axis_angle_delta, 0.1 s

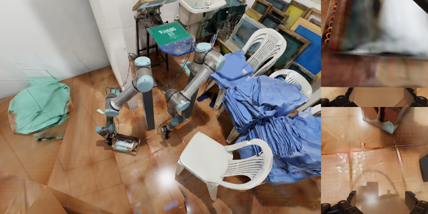R -230 159 -684, 5 39 -92, 100 -2 4, 88. L -66 712 -782, -16 -27 -95, -85 52 0, 88. Camera -914 440 999, 52 -19 -83, -34 -94 0

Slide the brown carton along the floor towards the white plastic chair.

right position: 0.0 0.0 0.0
left position: -1.9 -1.5 0.0; rotation: -0.03 0.00 1.00 2.5
